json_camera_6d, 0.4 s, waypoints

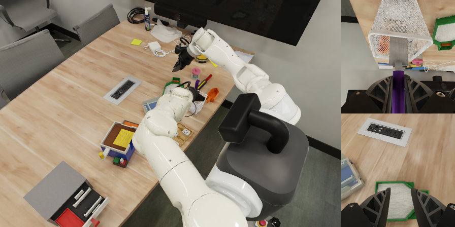R 28 -255 1213, -57 41 71, 21 -76 61, 27. L 131 -118 1105, 37 -26 89, -90 -34 27, 16. Camera 956, 1 -63 -78
{"right": {"position": [0.028, -0.255, 1.213], "rotation": [-0.795, -0.496, -0.349, 0.208, -0.764, 0.611], "gripper": 0.027}, "left": {"position": [0.131, -0.118, 1.105], "rotation": [-0.233, 0.904, 0.357, -0.900, -0.340, 0.274], "gripper": 0.016}}

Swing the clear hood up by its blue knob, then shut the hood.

{"right": {"position": [0.028, -0.255, 1.213], "rotation": [-0.795, -0.496, -0.350, 0.208, -0.764, 0.610], "gripper": 0.027}, "left": {"position": [0.130, -0.099, 1.127], "rotation": [-0.236, 0.904, 0.357, -0.898, -0.343, 0.275], "gripper": 0.000}}
